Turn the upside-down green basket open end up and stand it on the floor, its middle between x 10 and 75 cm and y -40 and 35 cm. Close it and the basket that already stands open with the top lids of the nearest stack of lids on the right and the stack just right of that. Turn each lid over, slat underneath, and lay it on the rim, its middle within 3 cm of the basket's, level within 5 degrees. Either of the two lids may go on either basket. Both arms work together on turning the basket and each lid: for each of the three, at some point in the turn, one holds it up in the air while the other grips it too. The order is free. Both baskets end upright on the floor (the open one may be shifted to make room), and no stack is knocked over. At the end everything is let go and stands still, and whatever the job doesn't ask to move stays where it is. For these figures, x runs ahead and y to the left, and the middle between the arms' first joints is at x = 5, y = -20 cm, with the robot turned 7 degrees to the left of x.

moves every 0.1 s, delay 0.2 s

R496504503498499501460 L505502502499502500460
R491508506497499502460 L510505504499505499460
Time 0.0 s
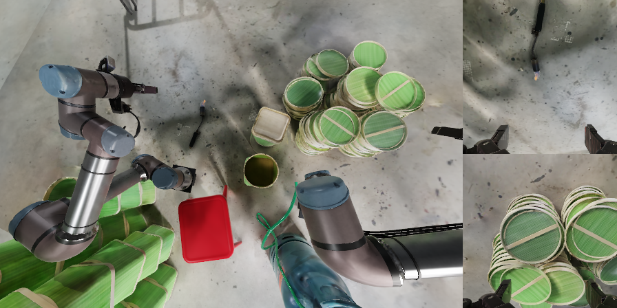C578 R673644294509588546402499520087 L395640351511586549402502519087

R478521514492497503460 L525512511497511499460
R465531521488495505490 L538519517495517498490
R446546529482493505460 L557530524494526496460
R430557535478491504460 L572539530493534494460
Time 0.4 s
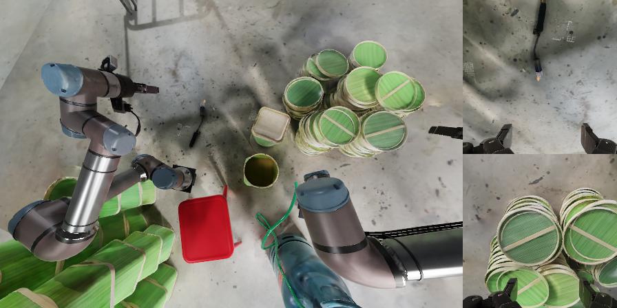C578 R670646295507590544402498519067 L398641352513587548403502523072

R416564538476490502460 L584547534493541492460
R406567538475489499460 L592552535493545490460
R398567535477489496461 L596556534495548488460
R393566532479489493476 L597558532496549487466
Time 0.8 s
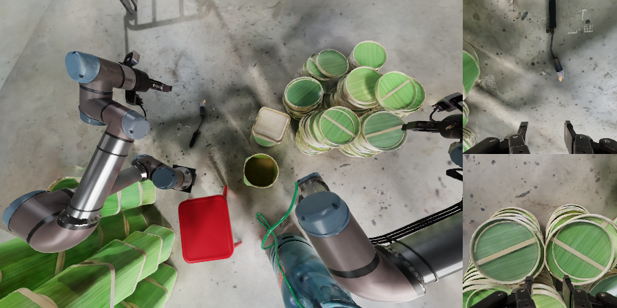C578 R655658303501596528401497513031 L414649359528589537412508547039

R390565526483490491489 L598560529498550485482
R387564522486490489492 L598561526500550483492
R385562515490490488500 L598561523502550482493
R384561510492490487500 L598562520503550480500
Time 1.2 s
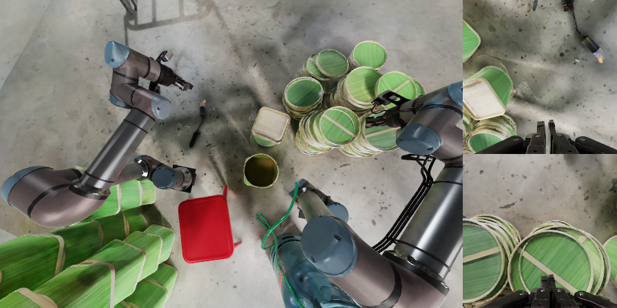C578 R630674312503599510400503504001 L437664366548586517439518577004

R383560505495490486500 L598563516504549479500
R383560500497490486500 L598565514505548478500
R383560496500491485500 L598566511506547477500
R383560493502491485500 L599567510507546476500
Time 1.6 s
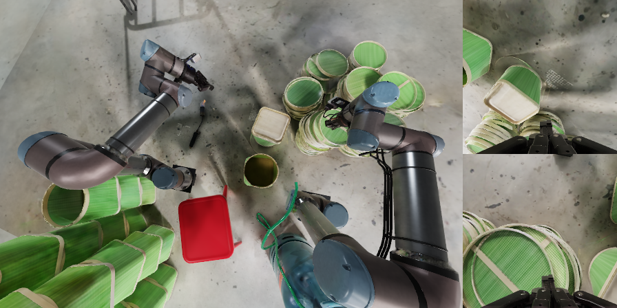C578 R602689315513599503401513495000 L461679371564577495480523595000

R383561492504491485500 L600568509508544475500
R383561491505491485500 L601569508509543474500
R384563493507491484500 L602570508510541473500
R384565494508490484500 L602571507511539472500
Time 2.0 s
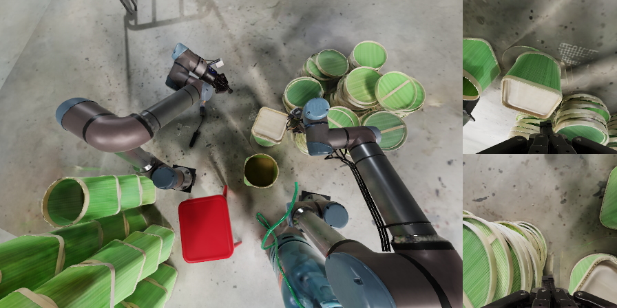C578 R574704314525597505404525488000 L485694374571564472522518596000

R386568496509490484500 L602572506512537471500
R388570498510490484500 L603573506512536471500
R399567498510491486500 L601573504513534470500
R409564498510492487500 L600573502513532469500
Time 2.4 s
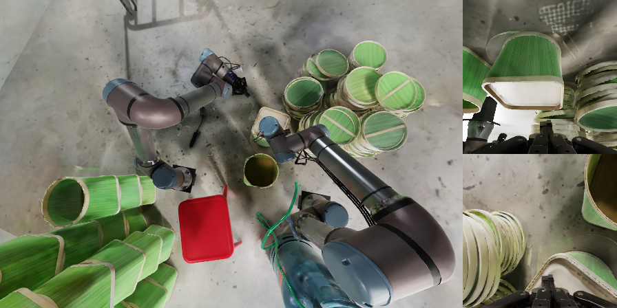C578 R547719313537592513410539482000 L509711376571551452555501583000

R429552497508494490500 L589567500512528471500
R446541497506495493500 L579561498510524474500
R465527497504497496500 L560548496508517479500
R479516498503498498500 L545537496506513484500
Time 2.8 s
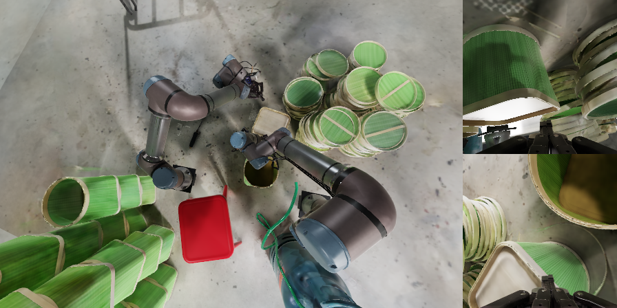C578 R525734313546586522416550479000 L533728377568540438573477565000

R489509499 L528524497504508490500
R494504500 L517515498502505494500
R497502501 L509508499501502497500
L505505499
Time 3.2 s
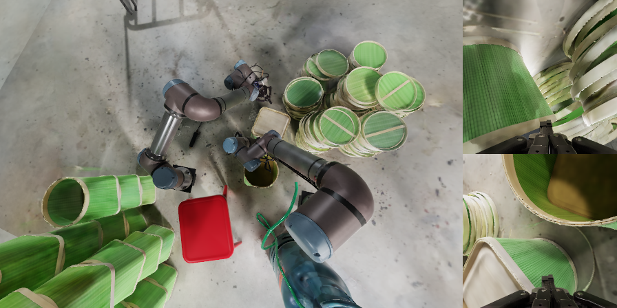C578 R518739312547584526418553479000 L545737377565534432576462554000

L503503499
L502502499
hold
hold
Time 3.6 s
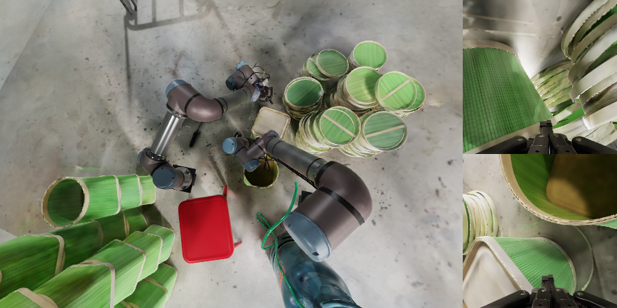C578 R518740312547584526418553479000 L546739376565533431575461552000

hold
hold
hold
R500505498 L499505502
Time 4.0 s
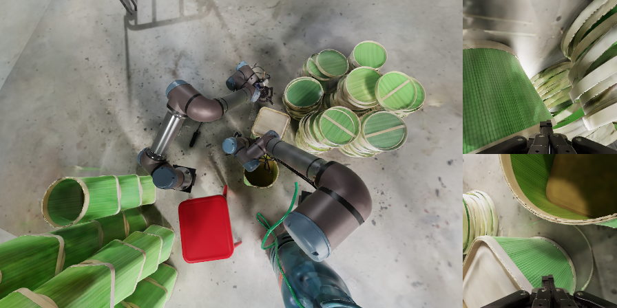C578 R518740313547584526418553479000 L547739376565533432575460553000

R499511497 L500510504
R500526500 L500525503
R501539503499501500500 L501538502500501500500
R503544505 L500543497
R504545505 L500544492
R506535508 L498534488
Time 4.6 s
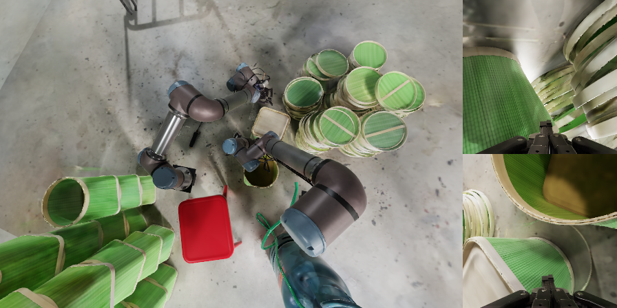C578 R517745313547584526418553479000 L547744376565533431576461552000

R507524510 L497523485
R507514511 L495514485
R507508511 L494507486
R505504509 L495503489
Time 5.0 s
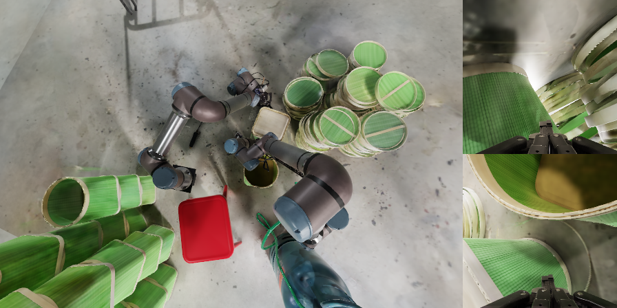C578 R518753315547584526417553480000 L547753374564533431576460552000

R504502508 L497499492
R503501506 L498498495
R502500505 L498498496
R502500504 L498498497
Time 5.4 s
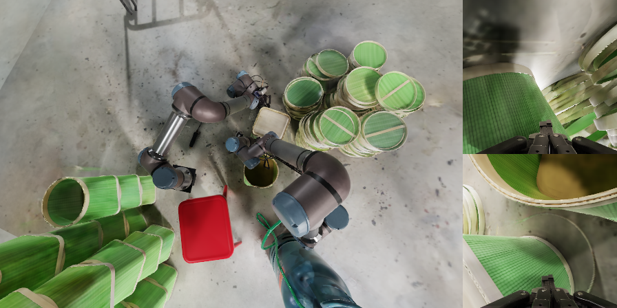C578 R520755317547584525417552480000 L546754371564533431576461552000

R502500504 L499497497
R502500503 L499497498
R501501502 L499497498
L500497499
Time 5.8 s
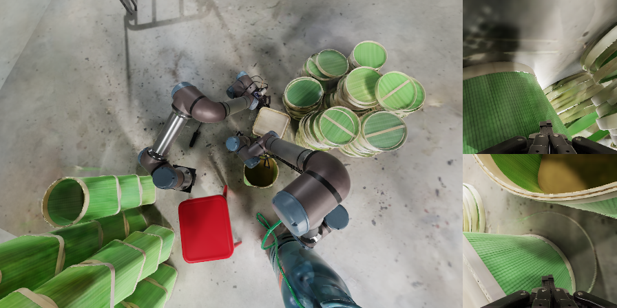C578 R520755318547584525417552480000 L545755371564533431576461552000

L500497500
L500498500
hold
hold
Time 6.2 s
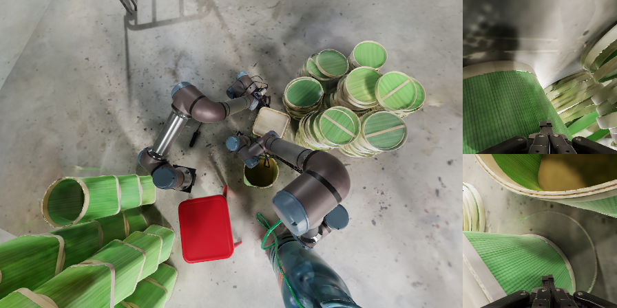C578 R520755318547584525417552479000 L545754370564533431576461552000

hold
hold
hold
L500500499
R501500501
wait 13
R501496502 L499497499
R501492502 L498493499500501501500
R495484505501500501500 L491486502501500503500
R489477507502499502500 L484480505502499505500
R478472512503498505500 L471476509503498507500
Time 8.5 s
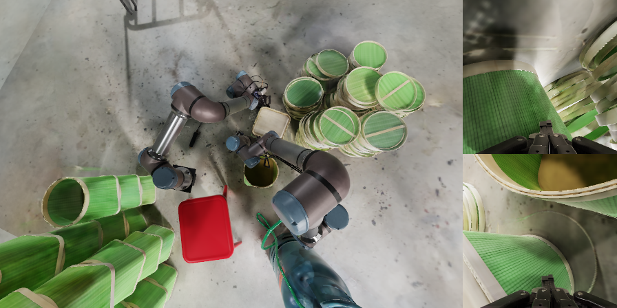C578 R520755318547584525417552479000 L545753370564533431576460552000

R469470515504497506500 L461474513503497509500
R459470518504496508500 L450475517504496511500
R453471521504495509500 L443477519504495513500
R447473523505495510500 L437479521505495515500
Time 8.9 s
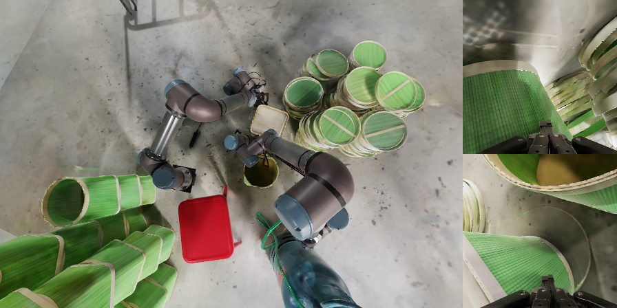C578 R516749320544586527416550479000 L539747373564538433577463552000

R444475525505495511500 L434481522505495516500
R442477525505496512500 L433483522506496517500
R441480526505497513500 L432486522506496518500
R440482526506498514500 L432487522506497520500
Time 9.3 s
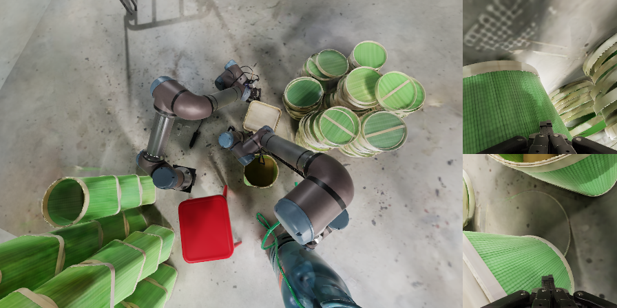C578 R503743325536588531413544477000 L525741378561548437579469553000

R440483526506498515500 L433488522506498522500
R439485525507499517500 L434490521507499524500
R439485525507500518500 L435491520508499527500
R445487522508501520500 L442492517509500529500
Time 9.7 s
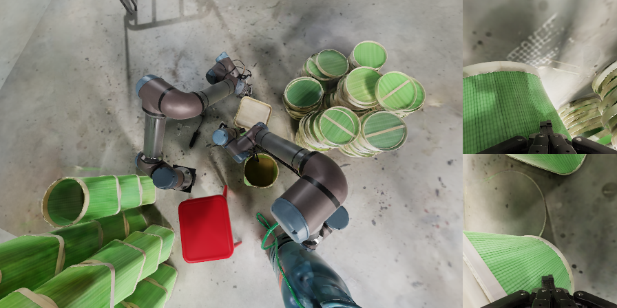C578 R488739330525590536409534476000 L509738384554561442581479554000

R450488519508501522500 L448493514510501531500
R463491514508502521500 L462495508509501530500
R474493509508502520500 L474497504509501529500
R494496502508502519500 L493500497509501528500
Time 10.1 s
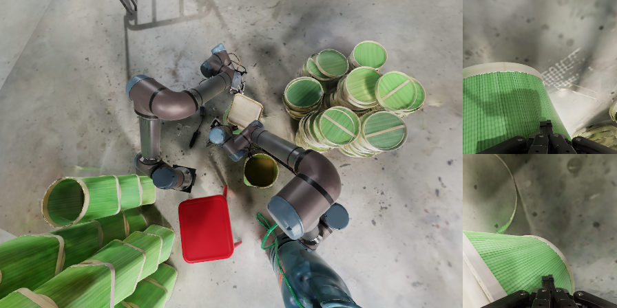C578 R474737335510591541405520478000 L495736389539576448584494553000

R510498497507502518500 L508501492509501528500
R528499492506502516500 L525503487509501526500
R540499488506501515500 L537504483508501525500
R550502485505501512500 L546507480508500523500
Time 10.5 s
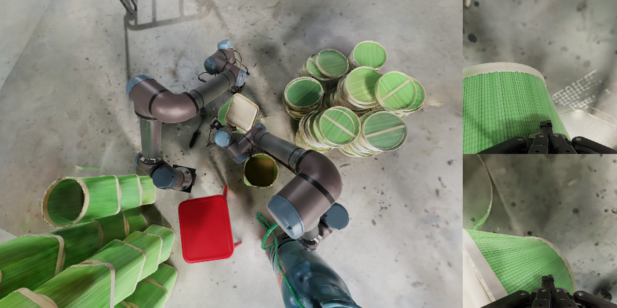C578 R471736335496589546402506479000 L492735389519587454585510552000

R555505483504501510500 L552511478507500522500
R559508482503501507500 L555514476506500520500
R561510481503501505500 L557516476506500519500
R561513481502501503500 L557519476505500517500
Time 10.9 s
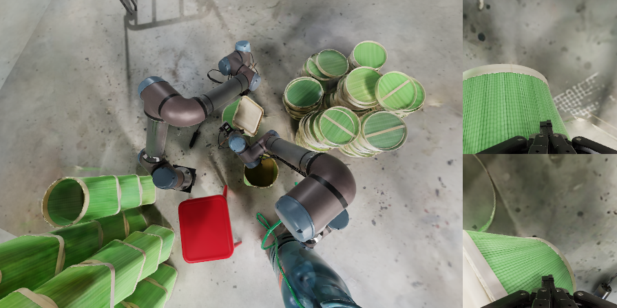C578 R481737331487586549402496480000 L502736385501592460582522553000

R561516481 L557522475505500516500
R500500500500500500500 L500500500500500500500
R500500500 L500500500500500500500
R489496503 L489497504
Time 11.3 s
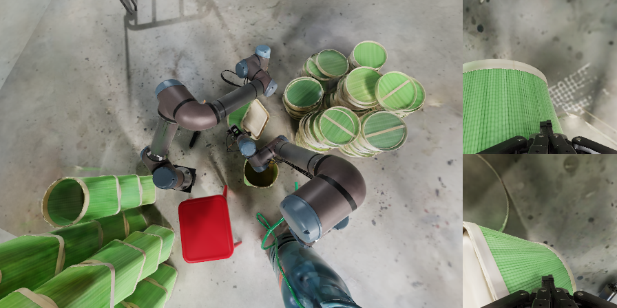C578 R491739328484585551402493480000 L516738381489593466578529555000

R484494504 L482495506499500496500
R488495503 L485495505
R492497502 L491496503
R495498501 L495498502
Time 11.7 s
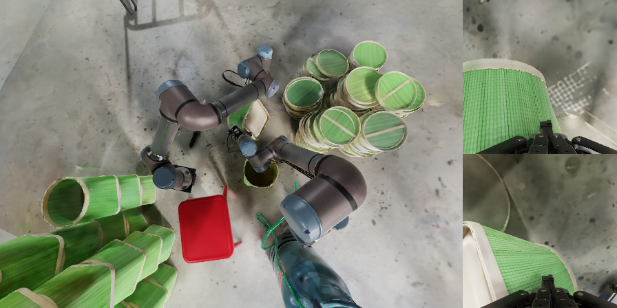C578 R490739328484585551402493480000 L516738381489593465578530555000

R498499500 L497499501
hold
hold
hold
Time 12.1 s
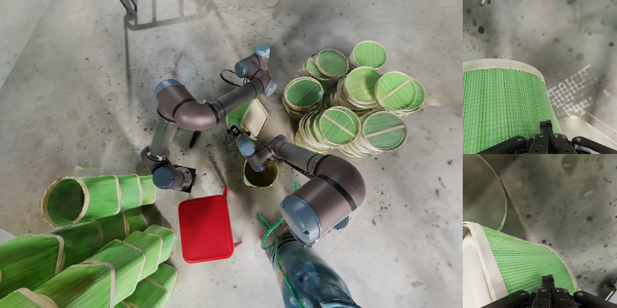C578 R488738329484585551402493480000 L514737382490593465579529555000

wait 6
R500500501 L499501499
hold
hold
hold
hold
R504499499 L503500498
R507499497 L506500496500500501500
